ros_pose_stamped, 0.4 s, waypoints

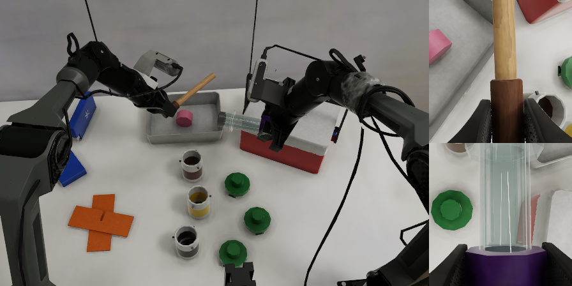R 344 -133 195, 27 36 -89, 93 -34 14, 46. L 441 73 166, 7 -59 -81, -76 -55 33, 20. Camera -211 34 919, 58 -6 -81, -10 -99 0
right_pose: {position: {x: 0.3443, y: -0.1333, z: 0.1955}, orientation: {x: -0.789, y: -0.570, z: -0.220, w: 0.067}}
right_gripper: {position: 0.0459}
left_pose: {position: {x: 0.4408, y: 0.0726, z: 0.1658}, orientation: {x: 0.866, y: -0.391, z: 0.161, w: 0.266}}
left_gripper: {position: 0.0197}

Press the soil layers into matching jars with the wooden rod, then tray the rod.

right_pose: {position: {x: 0.3550, y: -0.1352, z: 0.1984}, orientation: {x: -0.784, y: -0.571, z: -0.238, w: 0.049}}
right_gripper: {position: 0.0000}
left_pose: {position: {x: 0.4654, y: 0.0826, z: 0.1352}, orientation: {x: 0.788, y: -0.548, z: 0.189, w: 0.205}}
left_gripper: {position: 0.0000}
